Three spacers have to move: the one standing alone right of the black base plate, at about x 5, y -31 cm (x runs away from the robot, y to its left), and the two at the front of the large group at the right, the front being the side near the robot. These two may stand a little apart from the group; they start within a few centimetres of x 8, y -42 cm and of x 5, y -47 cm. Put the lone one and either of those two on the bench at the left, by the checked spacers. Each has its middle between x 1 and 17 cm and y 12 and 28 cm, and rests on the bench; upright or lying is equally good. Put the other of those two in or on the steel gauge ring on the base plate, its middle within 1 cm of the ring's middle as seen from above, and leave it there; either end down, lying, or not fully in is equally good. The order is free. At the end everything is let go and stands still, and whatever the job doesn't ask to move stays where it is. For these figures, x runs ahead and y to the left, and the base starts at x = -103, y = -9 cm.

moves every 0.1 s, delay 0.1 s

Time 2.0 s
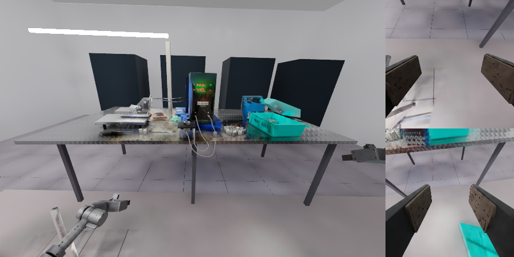C520 R691579382514558580598500483049e657610272 L395683405504568573600496499078e386634258 E500521

R519478492501501500500
R508489496
R500497500
hold
hold
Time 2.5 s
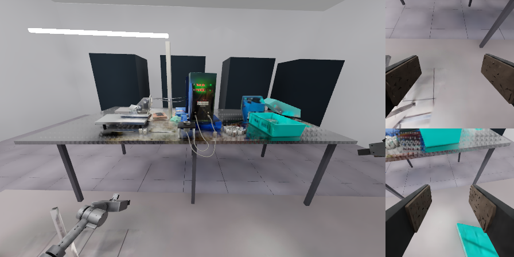C520 R696573379516557581598500481049e661605273 L395683405504568573600496499078e386634258 E500521

B504502504
B509505507
B513508511
B515510512
B516510514
B516510514
B516510514
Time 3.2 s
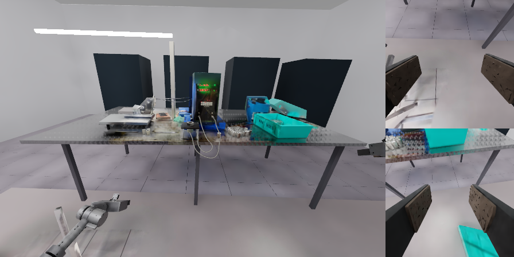C521 R694572383514557581598500482049e661603275 L393681405503568573600496500078e386633258 E500521

B516510515
B515511515
B515511515
B515511514
B516510514
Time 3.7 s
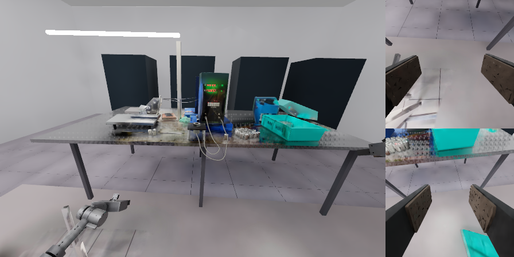C520 R695572379515557581598500482049e661603272 L394681403504568573600496499078e385632256 E500521

B516510514
B516510514
B516510514
B516510514
B516510514
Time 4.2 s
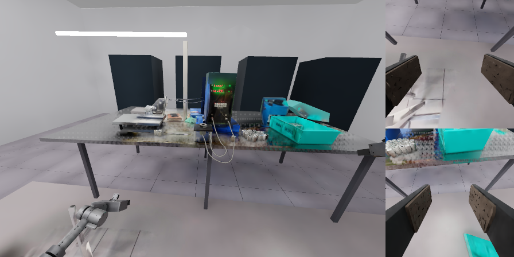C520 R695571376515557581598500481049e661603269 L395681401504568573600496499078e385632255 E500521

B516510514
B516510514
B516510514
B516510514
B516510514
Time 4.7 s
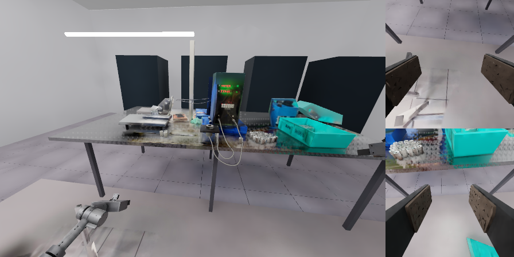C521 R698573380514557581599500483049e666605273 L397682401503568573600496500078e390634254 E500521

B516510514
B516511514
B515511514
B515511515
B516510514
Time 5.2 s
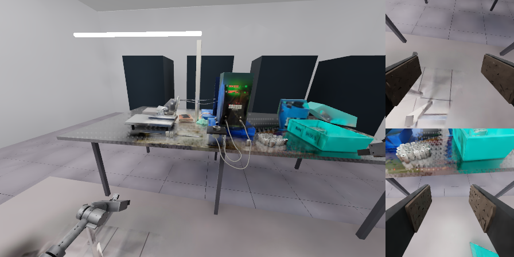C521 R698576380515557581598500482049e664608273 L397686404504568573600496499078e388637257 E500521

B516510514
B516510514
B516510514
B516510515
B516510515
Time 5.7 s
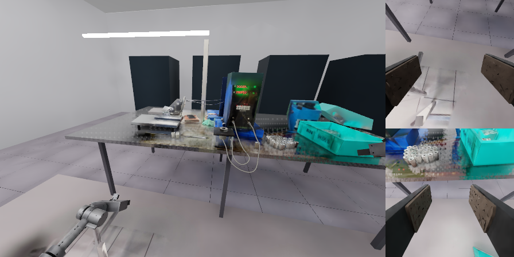C521 R696573377515557581598500482049e662604270 L395682401504568573600496499078e386633255 E500521

B516510514
B516510514
B516510514
B516510514
B516510514
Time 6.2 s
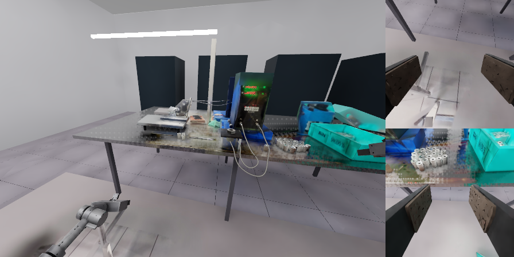C520 R695576381515557581598500482049e662608274 L394685405504568573600496499078e386637258 E500521

B515510514
B515510514
B516510514
B516510514
B516510514
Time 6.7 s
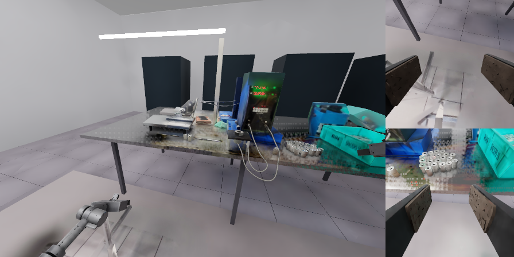C520 R695573380515557581598500482049e662605273 L394682403503568573600496500078e386634256 E500521

B516510514
B516510514
B516510514
B516510515
B516510515
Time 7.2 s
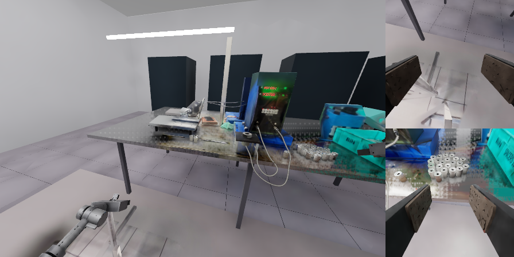C520 R694571378514557581598500482049e661602271 L393680400503568573600496500078e386632253 E500521

B516510514
B516510514
B516510514
B516510514
B516510514
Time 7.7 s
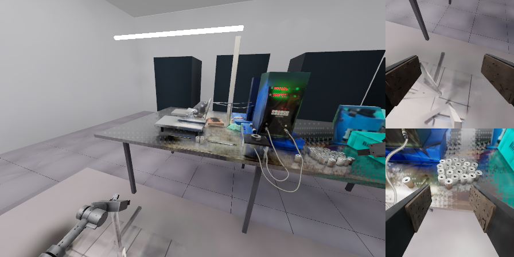C520 R694574382514557581598500482049e661605275 L393683404503568573600496500078e386634257 E500521

B516510514
B516510514
B516510514
B516510514
B511507511
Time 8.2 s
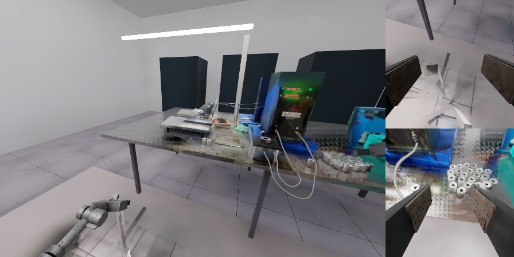C520 R696568379515557581598500482049e663600271 L395677402503568573600496499078e388629255 E500521

B507504507
hold
hold
hold
hold
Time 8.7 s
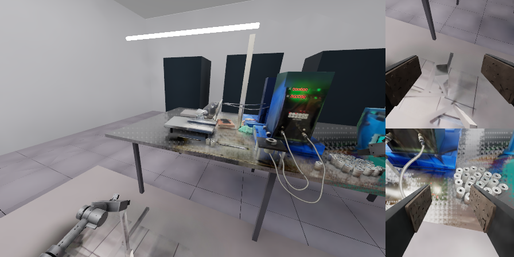C521 R698578374515557580598500481049e664610266 L397687399504568573600496499078e388639253 E500521

hold
R507509500
R513517500
R519527501
R525533501
R525535500
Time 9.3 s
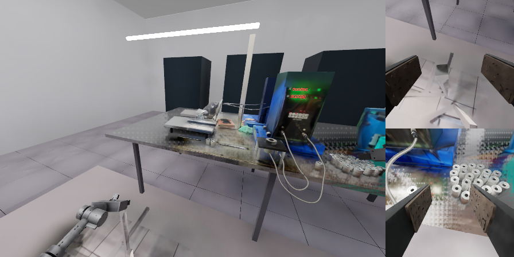C521 R704586374515557581598499482049e662612264 L397687399504568573600496499078e388639253 E500521

R525535501500499501500
R519528501
R514520500
R507510500
R502503500
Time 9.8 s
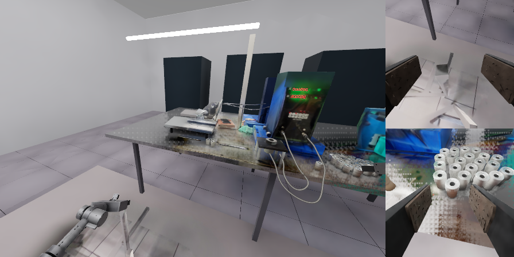C521 R715600374514557581599500483049e659616261 L397687399504568573600496499078e388639253 E500521

hold
hold
R501509507
R503518514
R503519518
R503516520500501500500
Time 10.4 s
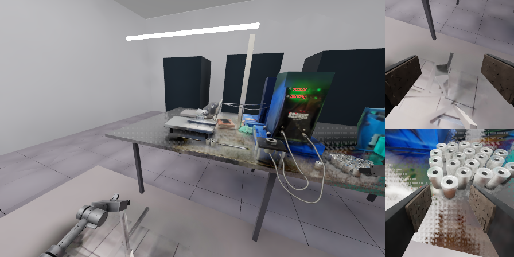C521 R717606379514557581598500483049e658616262 L397687399504568573600496499078e388639253 E500521

R502511516
R502508511
R502503506500500500469
R500501502500500500469
R499500500500500500488
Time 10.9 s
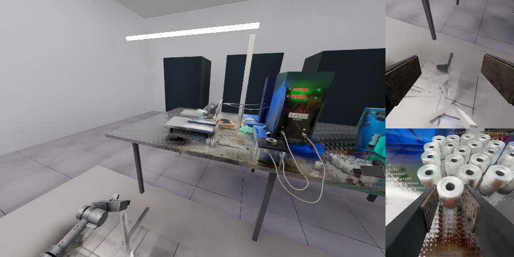C521 R717610384515558580598501482030e657616265 L397687399504568573600496499078e388639253 E500521

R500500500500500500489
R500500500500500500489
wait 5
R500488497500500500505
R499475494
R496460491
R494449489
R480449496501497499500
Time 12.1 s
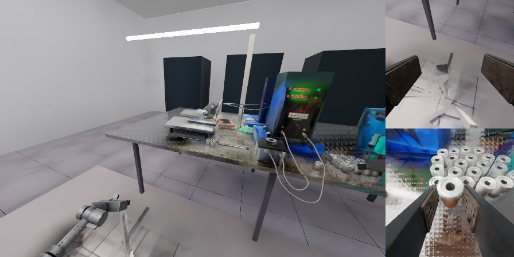C521 R716599381514558580598500482028e660613267 L397687399504568573600496499078e388639253 E500521

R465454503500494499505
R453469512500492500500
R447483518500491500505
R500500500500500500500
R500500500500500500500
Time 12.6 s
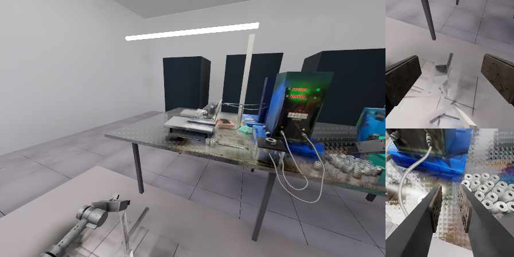C521 R697581385506557582600500492020e664607273 L397687399504568573600496499078e388639253 E500521

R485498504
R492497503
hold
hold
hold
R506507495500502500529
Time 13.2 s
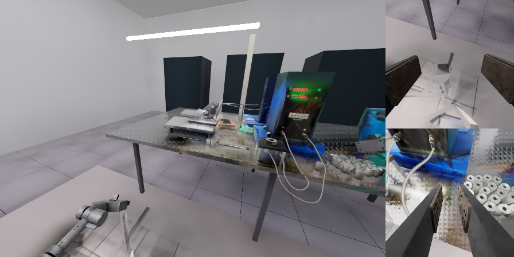C521 R696580386505557582600500494019e663608273 L397687399504568573600496499078e388639253 E500521

R513515490500503500529
R520525483500505500510
R525531479500507500500
R526533478500507500500
R525532478500506500500
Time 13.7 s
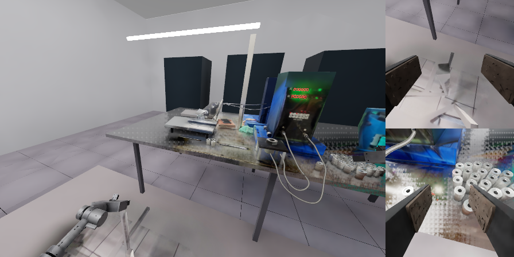C521 R705591378513557581599500485048e660613265 L397687399504568573600496499078e388639253 E500521

R519526483499505500500
R515519487499504500500
R508509493
R501503498
hold
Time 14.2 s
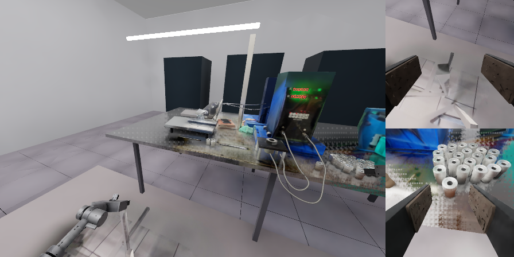C521 R713601371519558580597500477048e657618258 L397687399504568573600496499078e388639253 E500521

hold
R502508509
R505517517
R504518519
R504516520
R503512516
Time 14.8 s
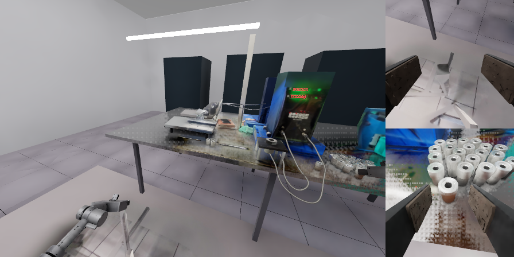C521 R715608378519557580597500477048e655619261 L397687399504568573600496499078e388639253 E500521

R502508512
R501503506501500500470
R500500501501500501470
R500500500500500500489
R500500500500500500489
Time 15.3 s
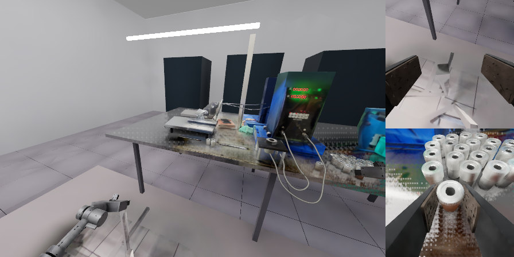C521 R716610381518557580597500477030e655619263 L397687399504568573600496499078e388639253 E500521

R500500500500500500489
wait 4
R499487497500500500505
R498475494
R496460491
R494448489
R479449498500496499500
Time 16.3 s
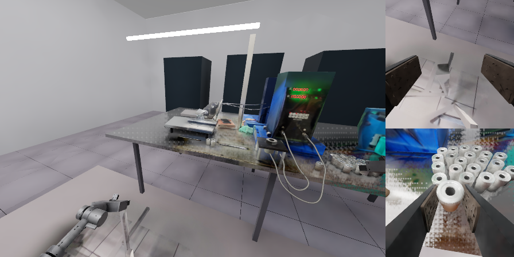C521 R714599378518558579597501478030e658615265 L397687399504568573600496499078e388639253 E500521

R465454506500493499500
R454468515500492500500
R447482522500490500500
R445488525501490500500
R445489526501490500500
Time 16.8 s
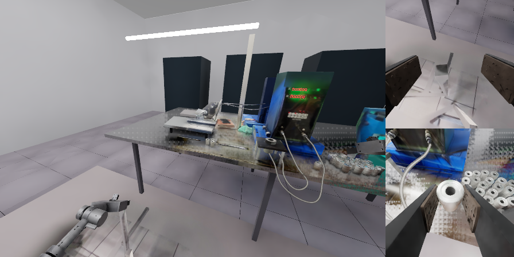C521 R692581385507558581600500491030e662608274 L397687399504568573600496499078e388639253 E500521

R445490528500490500500
R446490530500490500500
R447489531500490500500
R448490532500491500500
R449489534501491500500
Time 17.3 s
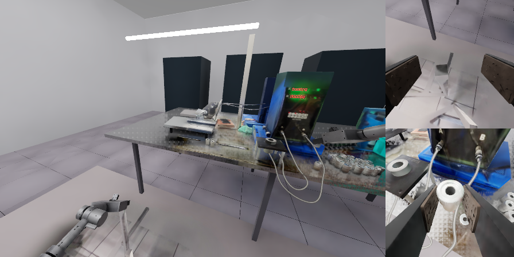C521 R663576401491558581599501510030e657605288 L397687399504568573600496499078e388639253 E500521

R449489535501491500500
R449489534500492500500
R449488534500491500500
R451493533501491500500
R453496531501492500500
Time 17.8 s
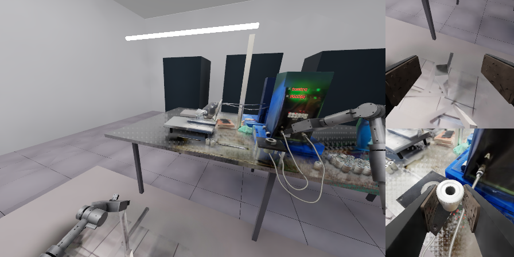C521 R637571420479558579597500526030e649600305 L397687399504568573600496499078e388639253 E500521

R467508521500495500500
R481518513
R492513506
R498503501
hold
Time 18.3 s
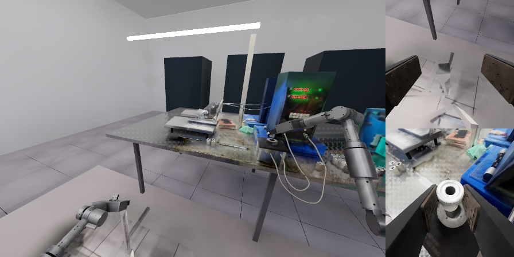C521 R624576429473558577595501532030e642600310 L397687399504568573600496499078e388639253 E500521

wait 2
R502506497
R505513494
R503515496
R500514499
R500513500
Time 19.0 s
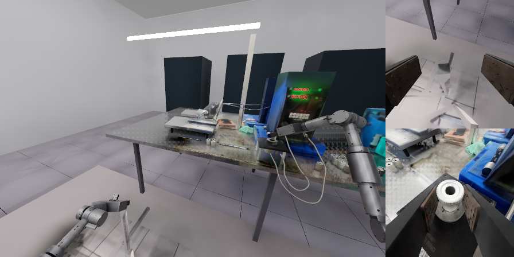C521 R625581427474558577595500532030e643603307 L397687399504568573600496499078e388639253 E500521

R500512500
R500507500500499500518
R500502500500499500518
R500501499500500500505
hold
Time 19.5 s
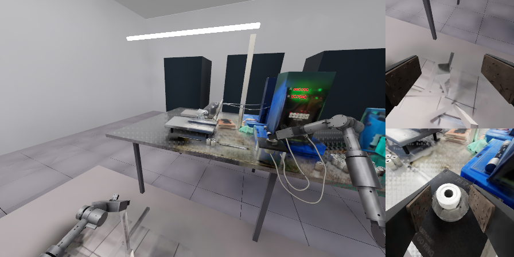C521 R625584427473557577594500533048e643605305 L397687399504568573600496499078e388639253 E500521

hold
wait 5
R504492490
R508484479
R521481468500499500494
R531480461500497500494
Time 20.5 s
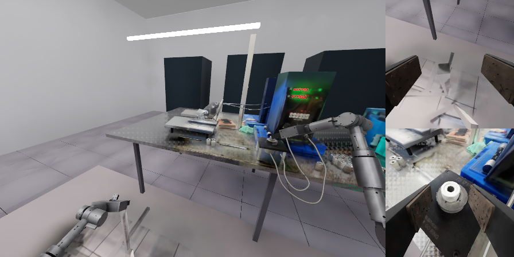C521 R627579421472557577594501534046e645605303 L397687399504568573600496499078e388639253 E500521

R545492464500494499500
R554503469500492500500
R558507470499493501500
R557506470500492500500
R557506471500492500500
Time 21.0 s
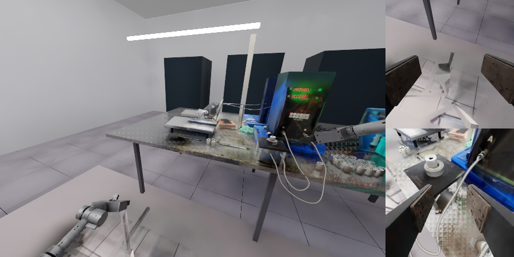C521 R653577403463557573589500545043e658602292 L397687399504568573600496499078e388639253 E500521

R557506471499492501500
R555511471499492501500
R554516472500492500500
R538533480500495500500
R521548488499498501500
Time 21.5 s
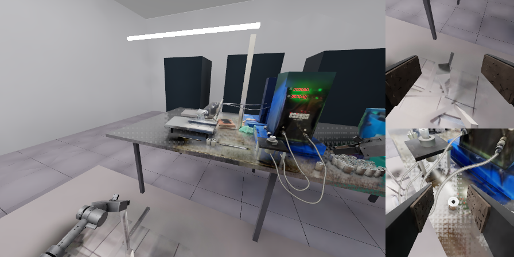C521 R682584387452557567581499559043e669595283 L397687399504568573600496499078e388639253 E500521

R507544495
R499534499
R498517500
R500504500
hold
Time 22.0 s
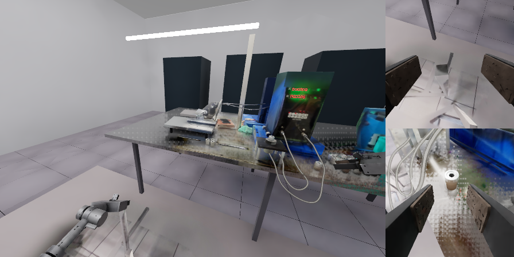C521 R685602385451558565580501560043e667601278 L397687399504568573600496499078e388639253 E500521

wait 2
R495506508
R490511515
R486513520
R484517523
R485515520
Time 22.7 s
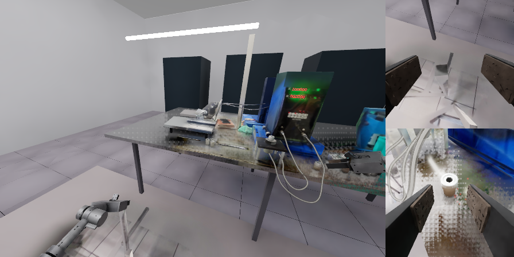C521 R681605392451558565580500560043e665602281 L397687399504568573600496499078e388639253 E500521

R487513516
R491510511
R493507508
R497503504501499500475
R499501501501499500475
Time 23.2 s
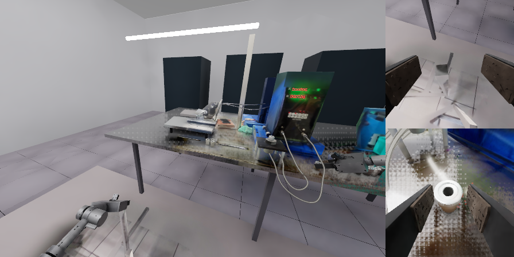C521 R676611399450557565580500560030e662604284 L397687399504568573600496499078e388639253 E500521

R500500500500500500489
R500500500500500500489
R500501500500500500489
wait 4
R506492492
R512484485
R511468486
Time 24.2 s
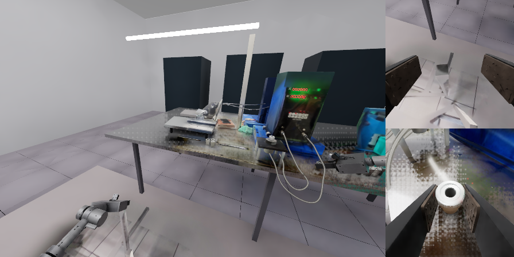C521 R677610397450557565579500561030e662603284 L397687399504568573600496499078e388639253 E500521

R509453489
R504442495
R500438500
R481447507500505499490
R463459512500510499490
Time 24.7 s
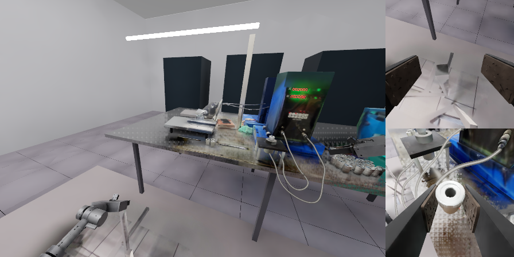C521 R678580394454558567582500557030e666595288 L397687399504568573600496499078e388639253 E500521

R450482515501512499490
R443500517501514500490
R440508517500514500490
R440508518500514500490
R441505519501511500490
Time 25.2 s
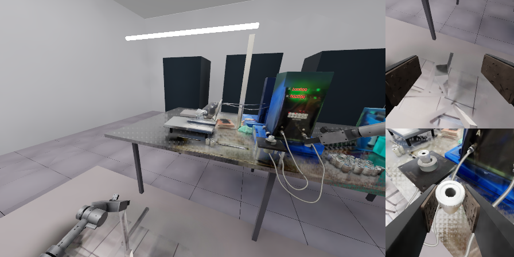C521 R651578402471558576593500536030e656604292 L397687399504568573600496499078e388639253 E500521

R441504520501508499490
R440503522500504499490
R441502524
R442500524
R442500524
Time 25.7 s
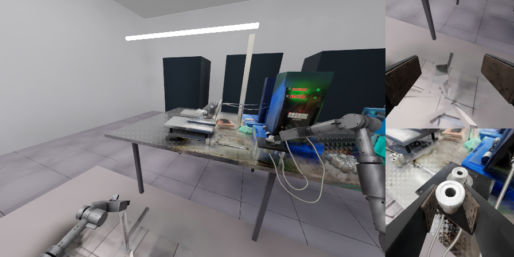C521 R617580416480558579597499525030e640608303 L397687399504568573600496499078e388639253 E500521

R442502525
R442503526
R445506530
R447511533
R453518537
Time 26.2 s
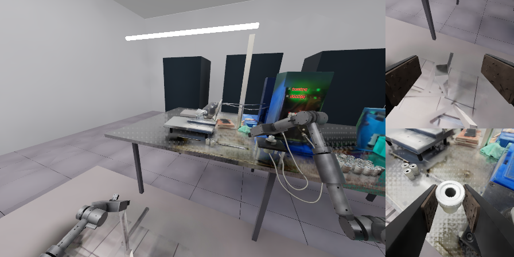C521 R590582431479558579597499526030e626606313 L397687399504568573600496499078e388639253 E500521

R458521540
R460523541
R461524541
R470528532
R478532522
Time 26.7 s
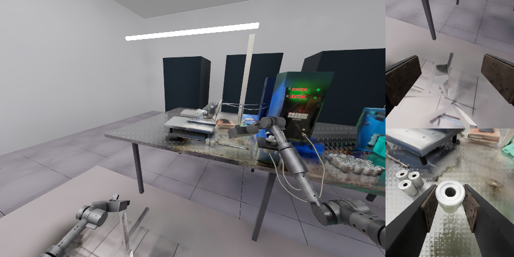C521 R568597454479558579597500526030e610603320 L397687399504568573600496499078e388639253 E500521

R488532512
R495529504
R499521501
R500514500
R500506500500500501519
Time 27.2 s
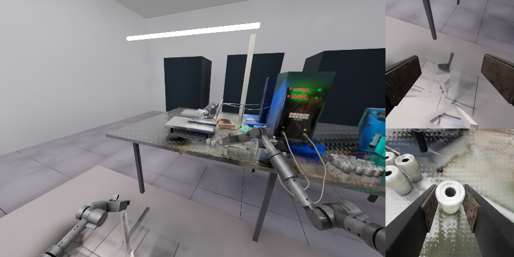C521 R565610457479558579597499526030e606605319 L397687399504568573600496499078e388639253 E500521

R500501500500500501519
R499500500500500500506
hold
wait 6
R503489491
R505479482
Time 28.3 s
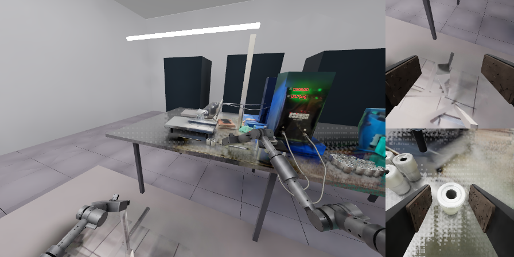C521 R564609455479558579596500526048e608606318 L397687399504568573600496499078e388639253 E500521

R513470472
R522463465500501500500
R534465464500502500500
R543470465500503500500
R547472465500503500500
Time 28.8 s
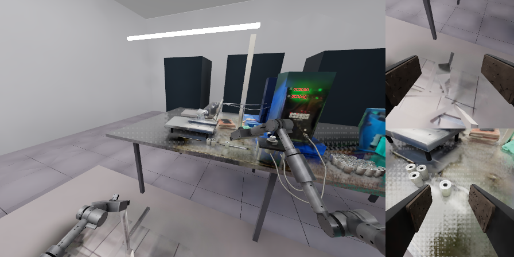C521 R575592440480557579597500525048e615608315 L397687399504568573600496499078e388639253 E500521

R548473465500503500500
R552480468501505500500
R556487470500506500500
R559495473500507500500
R561500476500508499500
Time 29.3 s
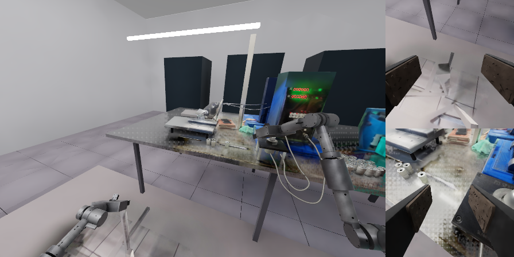C521 R603581422486557581599500516048e630610308 L397687399504568573600496499078e388639253 E500521

R562503476499509499500
R562503477500509500500
R562503476500508500500
R561504476500508500500
R561503477500509500500
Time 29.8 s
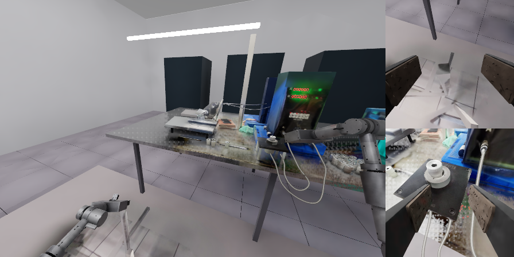C521 R636582408499557582600500500048e643613295 L397687399504568573600496499078e388639253 E500521

R561504476499509500500
R562504476499508500500
R562504477500508500500
R561506477500509500500
R561509478500509500500
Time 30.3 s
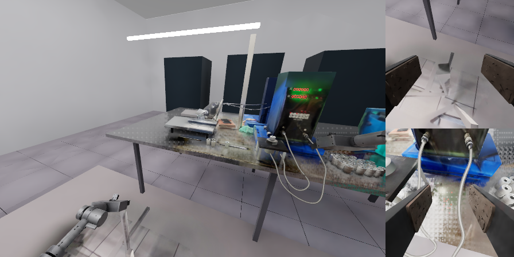C521 R669583395513557581599500484048e652614282 L397687399504568573600496499078e388639253 E500521

R561514480500509500500
R560517481500509500500
R556522484499509500500
R552527486499508500500
R532529493500505500500
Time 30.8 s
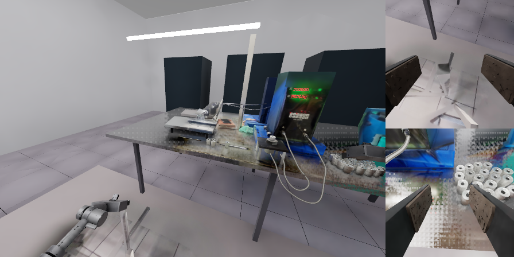C521 R704593384527557578594500467048e656616270 L397687399504568573600496499078e388639253 E500521

R514530500
R505518501
R501504500
hold
hold
